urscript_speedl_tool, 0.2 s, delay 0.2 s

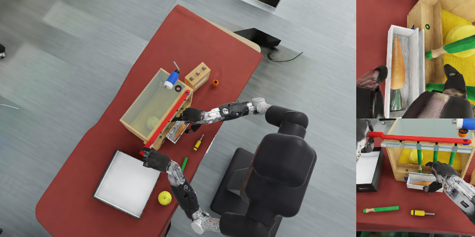R 7 1316 279, -64 75 -15, -70 -50 50, 80, tips 20 -12 140, 25 91 145, 4 36 87, -12 31 84, -31 30 83. L -148 1165 136, -70 50 51, -41 -86 29, 17, tips 14 22 140, 12 64 144, 15 37 84, 30 31 80, 47 27 75. Camera 1409, 0 97 23, 100 0 0

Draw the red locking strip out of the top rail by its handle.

speedl(in_tool([-0.020, -0.022, 0.035, 0.00, 0.00, 0.00]), a=5) # right
rq_move(41) # right
set_thumb([0.000, 0.000, 0.000]) # right
set_index([0.000, 0.000, 0.000]) # right
set_middle([0.000, 0.000, 0.000]) # right
set_ring([0.000, 0.000, 0.000]) # right
set_little([0.000, 0.000, 0.000]) # right
speedl(in_tool([0.000, 0.002, -0.001, 0.00, 0.00, 0.00]), a=5) # left
rq_move(255) # left
set_thumb([0.000, 0.000, 0.000]) # left
set_index([0.000, 0.000, 0.000]) # left
set_middle([0.000, 0.000, 0.000]) # left
set_ring([0.000, 0.000, 0.000]) # left
set_little([0.000, 0.000, 0.000]) # left
